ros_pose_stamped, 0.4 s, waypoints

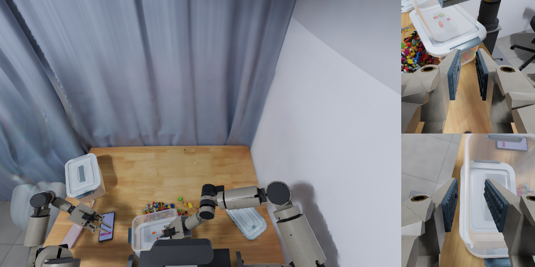R 180 109 324, -4 59 -80, 97 20 10, 27. L 265 407 231, -30 -79 -54, -94 35 -1, 16. Camera -84 -34 1258, 70 -3 -71, -3 -100 2
right_pose: {position: {x: 0.1797, y: 0.1089, z: 0.3240}, orientation: {x: -0.588, y: -0.746, z: -0.231, w: 0.211}}
right_gripper: {position: 0.0267}
left_pose: {position: {x: 0.2648, y: 0.4072, z: 0.2305}, orientation: {x: 0.497, y: -0.722, z: 0.275, w: 0.395}}
left_gripper: {position: 0.0157}

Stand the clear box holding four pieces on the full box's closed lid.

finished: true
